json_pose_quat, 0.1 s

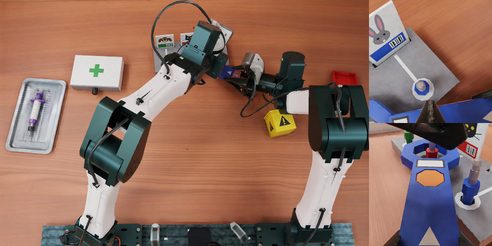R 458 -103 43, 40 88 -27, 91 -42 -2, 36. L 492 -55 96, 57 -39 -72, -56 -83 0, 0. Camera 22 29 897, 32 1 -95, -1 -100 -1
{"right": {"position": [0.458, -0.103, 0.043], "rotation": [0.331, -0.674, -0.425, -0.506], "gripper": 0.036}, "left": {"position": [0.492, -0.055, 0.096], "rotation": [0.108, 0.887, -0.274, 0.356], "gripper": 0.000}}

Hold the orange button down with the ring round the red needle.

{"right": {"position": [0.456, -0.102, 0.045], "rotation": [0.330, -0.670, -0.430, -0.507], "gripper": 0.024}, "left": {"position": [0.479, -0.046, 0.053], "rotation": [0.099, 0.902, -0.277, 0.315]}}
